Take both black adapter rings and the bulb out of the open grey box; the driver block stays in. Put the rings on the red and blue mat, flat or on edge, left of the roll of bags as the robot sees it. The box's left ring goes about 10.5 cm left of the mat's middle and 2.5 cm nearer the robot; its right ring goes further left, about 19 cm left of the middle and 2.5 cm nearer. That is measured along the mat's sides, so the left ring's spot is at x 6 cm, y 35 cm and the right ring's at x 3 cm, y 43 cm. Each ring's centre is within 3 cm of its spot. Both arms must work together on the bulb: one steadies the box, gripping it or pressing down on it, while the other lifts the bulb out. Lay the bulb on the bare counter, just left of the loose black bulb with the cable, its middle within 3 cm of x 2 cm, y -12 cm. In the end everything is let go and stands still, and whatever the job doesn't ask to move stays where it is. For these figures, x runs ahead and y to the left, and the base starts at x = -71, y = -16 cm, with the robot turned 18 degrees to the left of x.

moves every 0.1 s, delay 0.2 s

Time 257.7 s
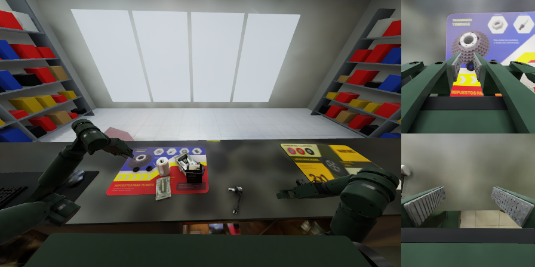C536 R605647318499595532600501500086e613635271 L387636376494590542600505503024e358609298 E500536

B499519500
B499519500
B499519500
B499519500
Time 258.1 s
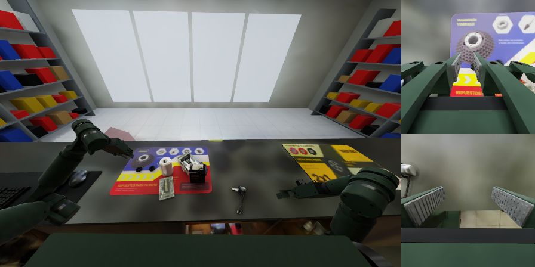C536 R607646319498595532600501501086e615635272 L388636375494590542600505504024e360609296 E500536

B499519500
B499519500
B499519500
B499519500
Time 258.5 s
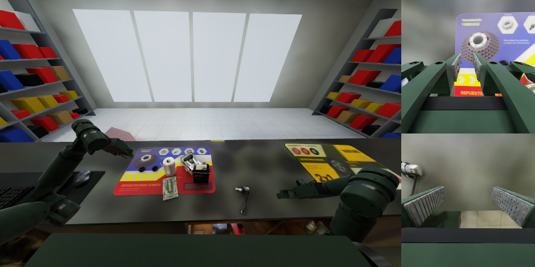C536 R609644322498595532600501501086e617632275 L389633376493590542600505505024e362606297 E500536

B499518500
B499518500
B499518500
B499519500
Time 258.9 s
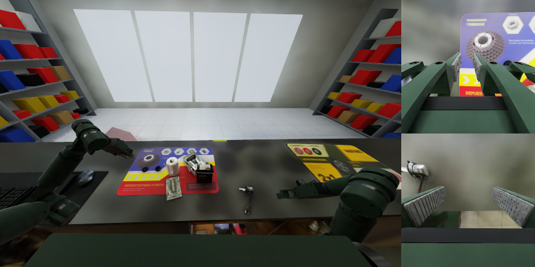C536 R606646318498595532600501501086e613635272 L387636374494590542600505504024e359609296 E500536

B499519500
B499519500
B499519500
B499519500
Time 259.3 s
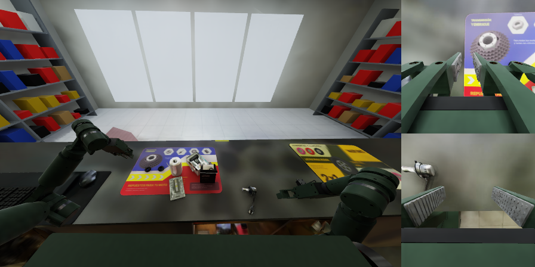C536 R604647314499595532600501500086e611635268 L385636371494590542600505504024e357609292 E500536

B499519500
B499519500
B499518500
B499518500
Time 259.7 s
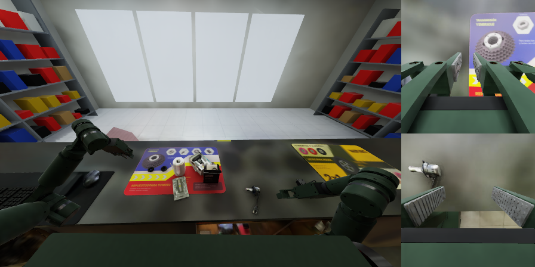C536 R609647320498595532600501501086e617636273 L389637374494590542600505505024e362610296 E500536

B499518500
B499519500
B499519500
B499519500
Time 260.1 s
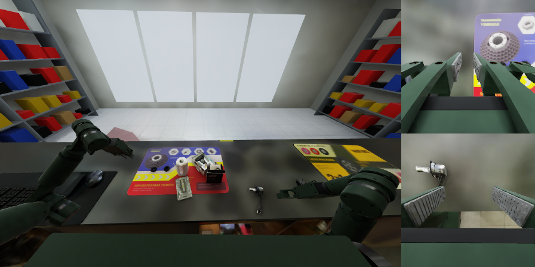C535 R608645313499595532600501501086e615634267 L388635369494590542600505504024e360608291 E500536

B499519500
B499519500
B499519500
B499519500
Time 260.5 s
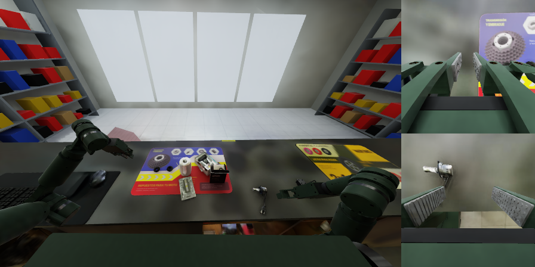C535 R607645318498595532600501501086e615634272 L387634373494590542600505505024e360607295 E500536

B499518500
B499518500
B499518500
B499514500
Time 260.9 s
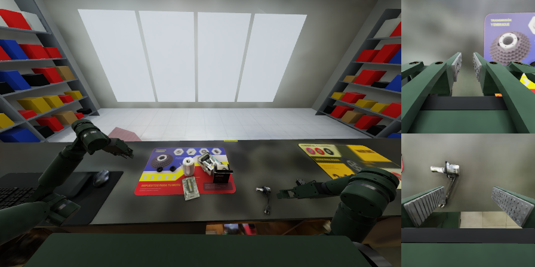C536 R607643315498595532600501501086e616631268 L388632369493590542600505505024e361605290 E500536

B499509500
hold
hold
hold
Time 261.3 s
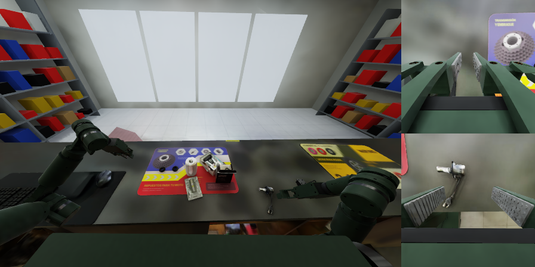C536 R611648321498595532600501501086e619636275 L392637376494590542600505504024e365610299 E500536

hold
R494499507500498500495 L509501501500501500500
R487498514500496499495 L518501503500503500500
R479497524499494499487 L532501505501505499500
R472496533499492499490e509485521 L543502507501506499500
R466495539500490498483e511481524 L551503508501507499493
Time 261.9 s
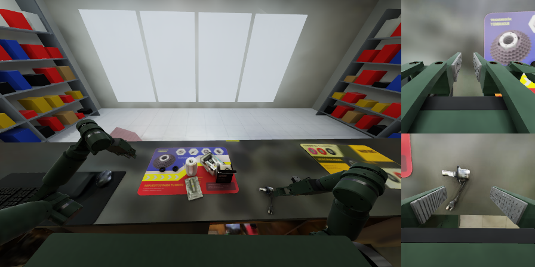C536 R604647330497595531600501508074e619632281 L403638378497590543600504499024e370610301 E500536

R466495542499490497490 L556502508501508499493
R464495543499489498483 L558502508501508499490
R463495543500489499490 L558502509501508499500
R461495542499489498481e495472529 L557503509500508500494
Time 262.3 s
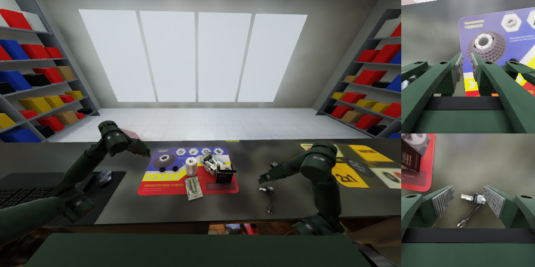C536 R588645349494596529597498525052e618623292 L428639382503590544599503487014e382610307 E500536

R460494541499488498489e495468530 L557503509501508499500
R460494538500488498480 L558502508501509499500e535497507
R455495534499488497489 L557502508501509500500e537495507
R450494526499489498493 L558502508501508499500
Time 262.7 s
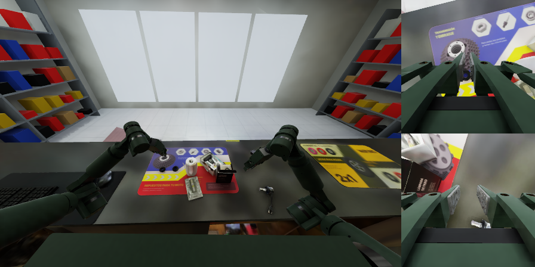C536 R572644365492596527591496541031e612613303 L450641385509589544597502476009e395608311 E500536

R446493520500491499500e473469518 L558503508500508499500
R444495510499491498500e471471514 L557503508501508499500
R445495501499491498500 L557502508501508499500
R450498499500492499500 L557502508501509499500
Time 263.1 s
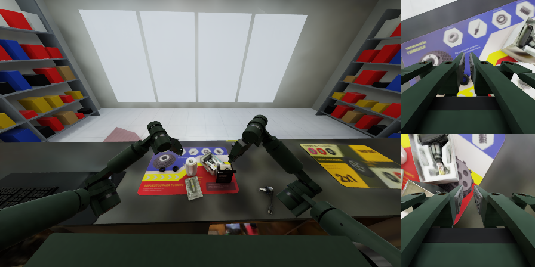C536 R548642374491597524584494554022e600602310 L477642389516588544593501464009e410603313 E500535

R458501498500493499500 L557502508501509499500
R477508498500496499500 L549502507500507500490e538484497
R494514500 L542501506501506500491e534484495
R500510500 L527507502500503499500
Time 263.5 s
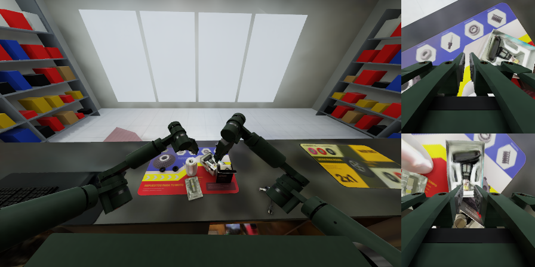C536 R531643373490597523578493562022e589596312 L500644393522588543588501452003e424597314 E500535

R501502499 L510511501
Re504495503 L504507500
Re504495503
hold
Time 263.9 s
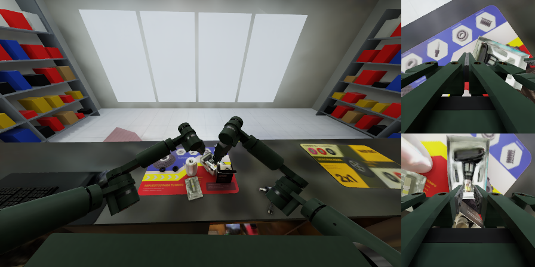C536 R531645373490597523578493563022e589597311 L508647393524587542587500450000e431594312 E500535

hold
hold
hold
hold
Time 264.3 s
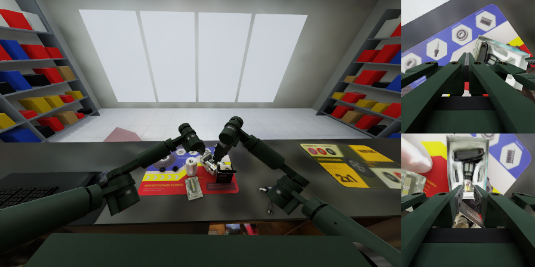C536 R531645373490597523578493562022e590596311 L508647393524588542587500450000e431594312 E500535

hold
R499504501 L500501501501502500500
R499508502500501500500 L501503501
R499509502499502500500 L500504500500502500500
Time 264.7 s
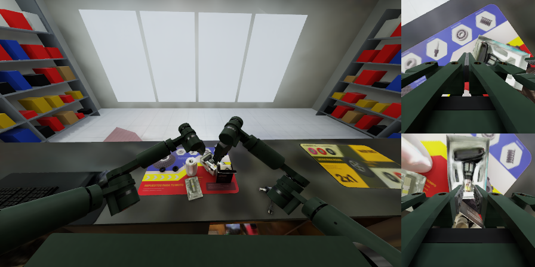C536 R531646374490597523578493562022e590597311 L508647393525587542586500449000e431594312 E500535

R499508502 L500503500
R499505501 L500502501500501500500
R500505500
R500505501500501500500
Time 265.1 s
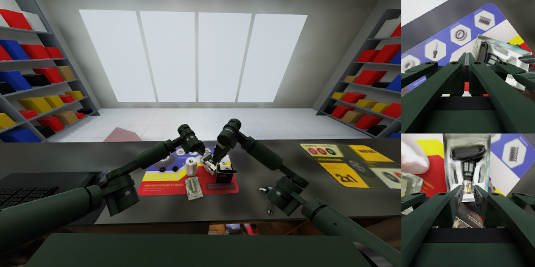C536 R530649374490597523579494561022e589597311 L509648394526587542585500447000e430595312 E500535

R499505501
R499505501
R500505501
R500503500
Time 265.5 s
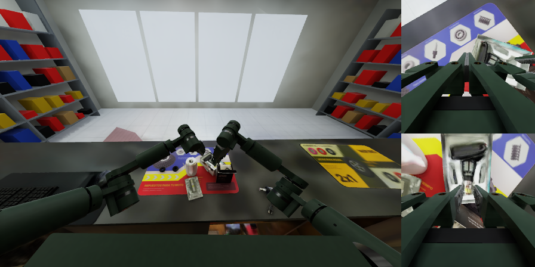C536 R530651375490597523580494560022e589598311 L508648394526587542585500447000e430595312 E500535

R500503500
R500503500e504497502
R500503500e504497502
R501503501
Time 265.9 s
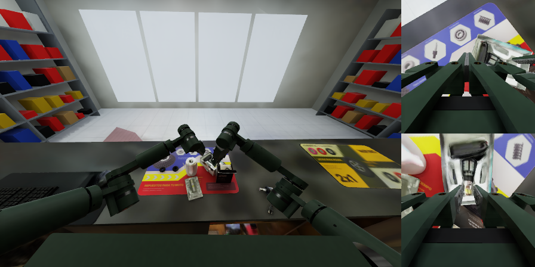C536 R530653375490597523580494560022e590599310 L508648394526587542585500447000e430595312 E500535

R501502500
R501502500
R501502500
R501502499
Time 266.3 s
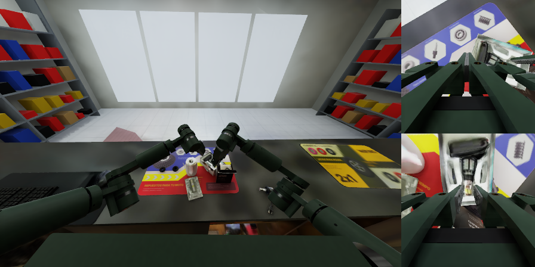C536 R530654375490597523580494560022e591599311 L508648394526587542585500447000e430595312 E500535

R501502499
R501502499
R500502500
R499502501
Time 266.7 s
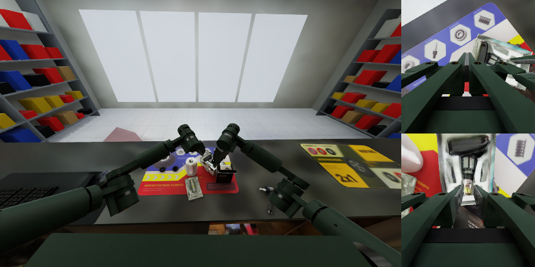C536 R530655375490597523580494560022e591599310 L508648394526587542585500447000e430595312 E500535

R500502501
R500502501
R499502501
hold
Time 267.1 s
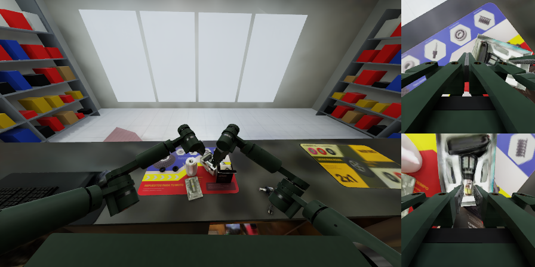C536 R530656375490597523580494560022e591599310 L508648394526587542585500447000e430595312 E500535

hold
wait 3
R500503500499501499500 L500502500
R500507501 L500504500
R499507502499500499500 L500504500
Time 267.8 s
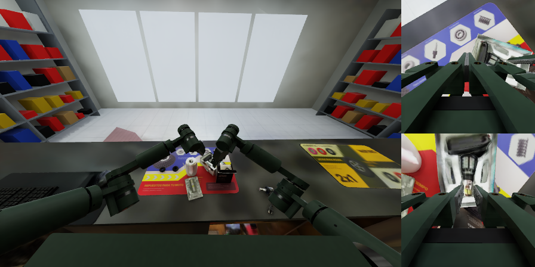C536 R530657375491597522580494560022e590599310 L509649394526587542585500447000e430595312 E500535

R500507501498500498500 L500504500
R499507501498500498500 L500503500
R499507501
R500503501
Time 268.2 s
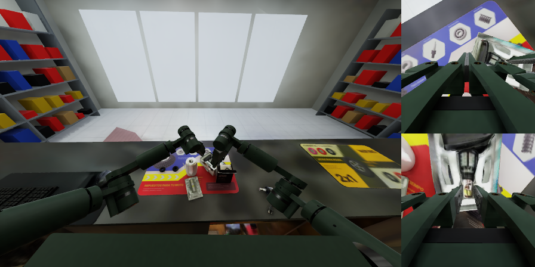C536 R530660376494598520580493560022e588598310 L508650394526587542585500447000e430596312 E500535

Re500496502
R500500500499500500493
R500500500499500500493
R500500500500500500487
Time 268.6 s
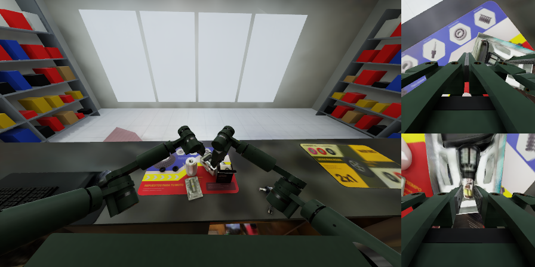C536 R527661374494598519579494561022e585598308 L505651391526587542585500448000e428596308 E500535

R500499500500500500493
R500500500500500500493
R500500500500500500493
hold
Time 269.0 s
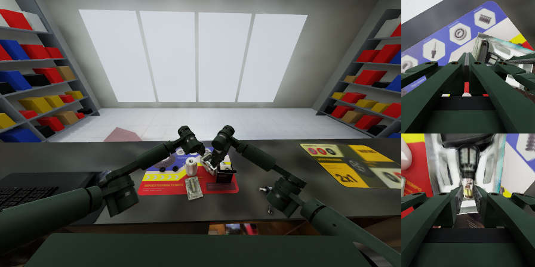C536 R527661374493598519579494561021e585597309 L505651391526587542585500448000e428596308 E500535

hold
hold
L500501499
L500502499
L500502500
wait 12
R500494499
R501488498
R501486498
R501486498
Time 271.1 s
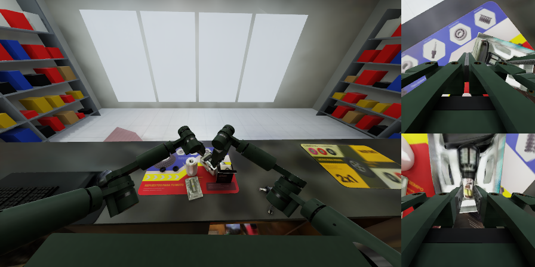C536 R527659373493598519579494561021e585597309 L505651391526587543585500448000e428596308 E500535

R501486498
R501486498
R501481497
R501475496
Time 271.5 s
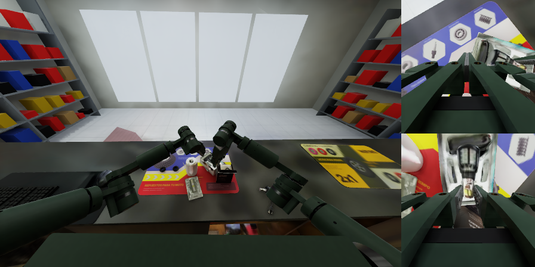C536 R527652372494598519579494561021e585594310 L505651391526587543585500448000e428596308 E500535

R501479497
R500485497
R500492498
R499498500
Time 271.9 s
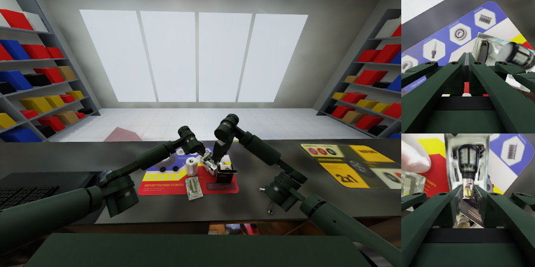C536 R528644370494598519579493561021e584593310 L505651391526587543585500448000e428596308 E500535

hold
hold
hold
hold
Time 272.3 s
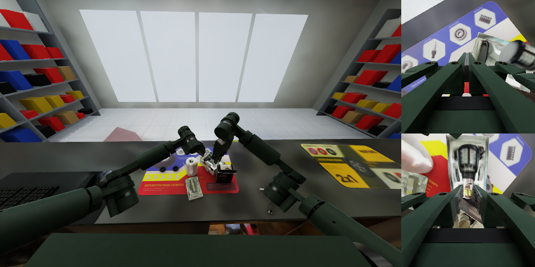C536 R528644370493598519579494561021e584594310 L505651391526587543585500448000e428596308 E500535

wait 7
R510500501500501500490 L499495499
R520501501500503500490 L499488499
R534503503500505500490 L498484500500500500514
R545504505500506500490 L498481499500500500506
R552506499499507500490 L492477497500500500515
R557507492499508500490 L488474496500500500510
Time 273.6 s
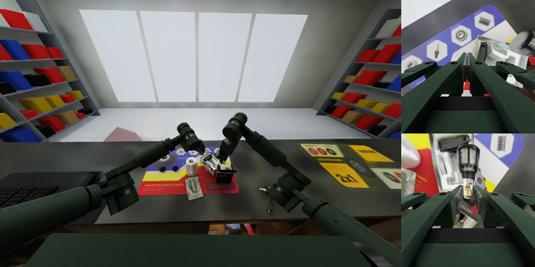C536 R545645371495598519583494555021e594600309 L504643390525587542585500448006e427594309 E500535

R546508473500512501490 L487474496500500500522
R535510456500515501490 L486473496500500500517
R522510448499513500490 L489480498500500500516
R513509444499512500490e504531476 L493487499501500500508
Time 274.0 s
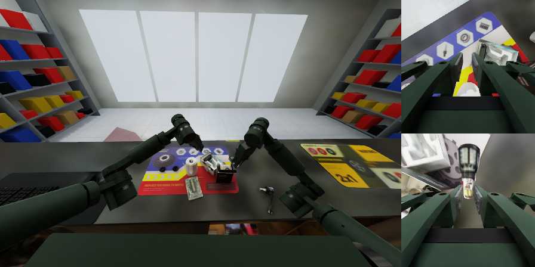C536 R563648360498598519591494540021e604609304 L498633388525588541585500448026e424592311 E500535

R507509442500512501490 L497494499500500500505
R504509442500511501490
R503509447499510501490
R503509452499510500490
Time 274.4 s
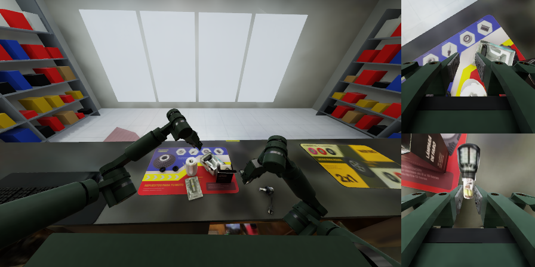C536 R568652334501598519597495522021e606623293 L496630388525588541585500448032e423591312 E500536

R501517468500506500490
R499524484
R502520492
R502514497e514502494 Le503504498
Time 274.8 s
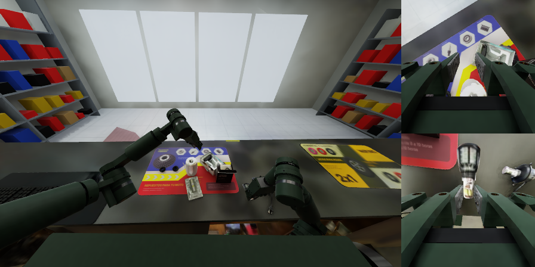C536 R568659320502598518599495513021e605631283 L496630388525588541585500448032e423591312 E500536

R501509499e512500498 Le503504498
R501507500
R500504500500501500520
R501501500500501500520
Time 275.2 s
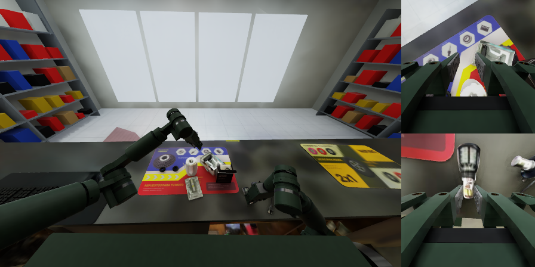C536 R569664320503598518599495513021e609633280 L497630388525588541585500448032e424591311 E500536

R500500500500500500516
hold
hold
hold
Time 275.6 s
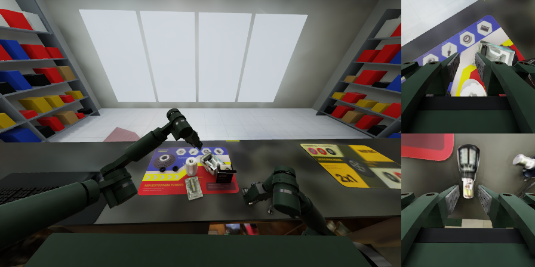C536 R569664320503598518599495512038e609633281 L497630388525587541585500448032e424591311 E500536

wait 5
R500490500
R500480500
R499470501
R499462501
R498470501
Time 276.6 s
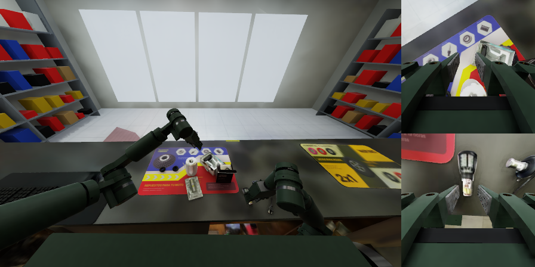C536 R569656319503598518599494512038e605630284 L497630388525587541585500448032e424591311 E500536

R497479501e494486516
R499489500e501491511
R501497501
hold
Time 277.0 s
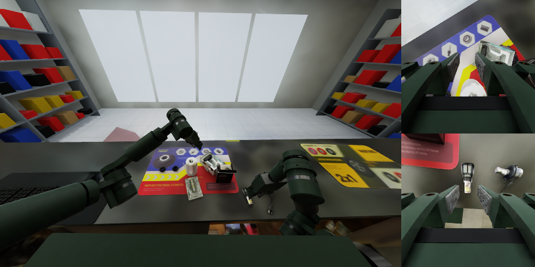C536 R571646322503598518599495511038e602625292 L500630391526587541585500447032e426591315 E500536

hold
hold
hold
hold
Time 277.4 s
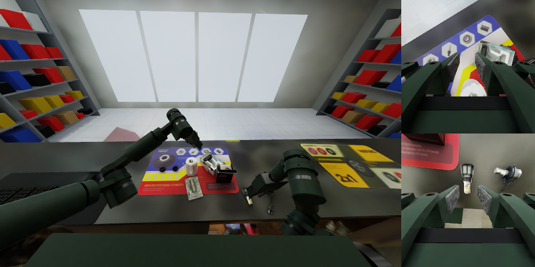C536 R569646319503598518599495512038e600625291 L497630388525587541585500448032e424591311 E500536

hold
hold
hold
hold
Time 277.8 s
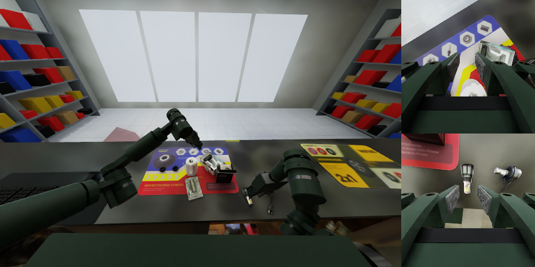C536 R569646319503598518599495512038e600625291 L497630388525587541585500448032e424591311 E500536

hold
hold
hold
hold
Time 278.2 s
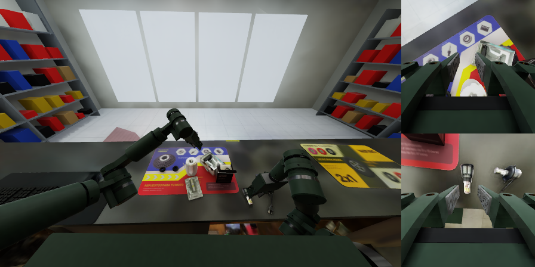C536 R569646319503598518599495512038e600625291 L497630388525587541585500448032e424591311 E500536

done
